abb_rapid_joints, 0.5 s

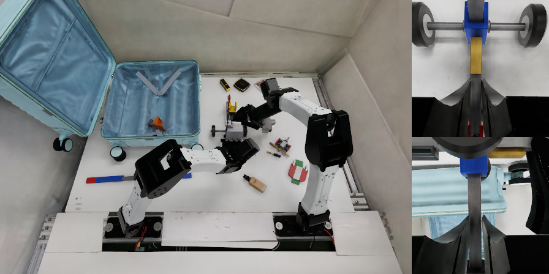R joints 13 117 88 -47 -43 110, 397 -74 112, 2 70 -72, -100 3 0, 16. L joints -62 120 74 -5 -47 -43, 320 -59 28, 85 -3 -53, -3 -100 1, 14. Camera -115 39 850, 51 0 -86, -1 -100 -1
T_ROB_R: MoveAbsJ [12.8,117.2,88.1,-46.6,-42.6,109.8], vmax, fine, tool0;
T_ROB_R: g_MoveTo 15.9;
T_ROB_L: MoveAbsJ [-62.1,120.0,73.8,-4.9,-46.7,-42.9], vmax, fine, tool0;
T_ROB_L: g_MoveTo 14.0;

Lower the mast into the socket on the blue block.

T_ROB_R: MoveAbsJ [12.7,117.3,87.8,-45.7,-41.9,109.6], vmax, fine, tool0;
T_ROB_R: g_MoveTo 0.0;
T_ROB_L: MoveAbsJ [-62.3,122.1,78.9,-12.3,-47.6,-46.8], vmax, fine, tool0;
T_ROB_L: g_MoveTo 0.0;
